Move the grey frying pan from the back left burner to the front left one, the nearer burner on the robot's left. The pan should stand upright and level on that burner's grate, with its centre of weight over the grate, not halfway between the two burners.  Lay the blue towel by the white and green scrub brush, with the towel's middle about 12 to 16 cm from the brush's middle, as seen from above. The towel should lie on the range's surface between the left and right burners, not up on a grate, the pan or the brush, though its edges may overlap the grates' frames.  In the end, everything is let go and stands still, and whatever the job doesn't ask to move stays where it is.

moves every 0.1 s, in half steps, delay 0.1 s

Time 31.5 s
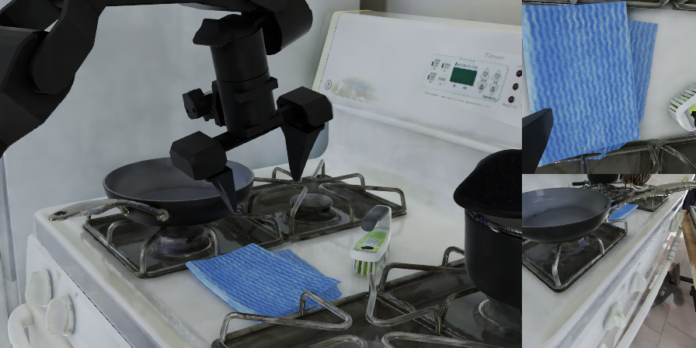C517 R499569453517596520581475553086

done
